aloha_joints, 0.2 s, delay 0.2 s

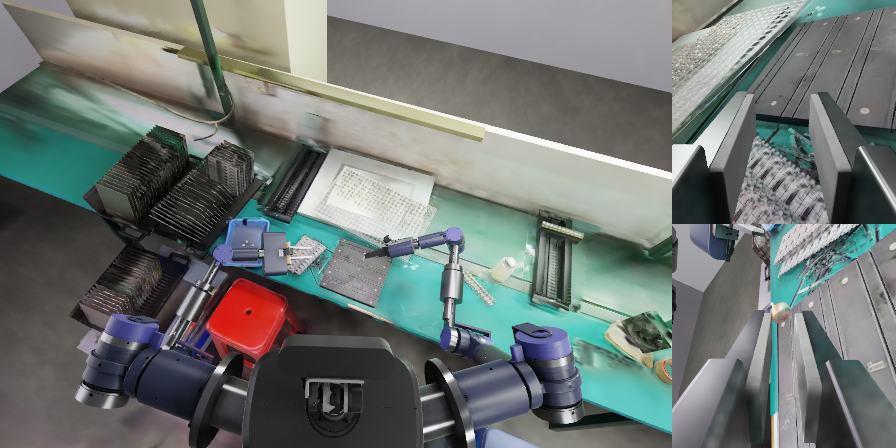R joints 123 -89 -61 -65 56 107 -35, 493 -120 122, -9 92 -37, 58 -25 -77, 10. L joints 71 85 -83 -87 -69 61 85, 506 106 102, 23 -93 -30, -93 -11 -36, 24. Camera -119 6 1272, 54 0 -84, 3 -100 2
[1.244, 1.489, -1.443, -1.510, -1.211, 1.061, 1.481, 0.26, 2.140, -1.560, -1.063, -1.141, 0.977, 1.871, -0.618, 0.11]

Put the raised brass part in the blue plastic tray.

[1.092, 1.623, -1.468, -1.171, -1.493, 1.132, 2.015, 0.26, 2.127, -1.665, -1.024, -1.048, 1.020, 1.776, -0.638, 0.04]
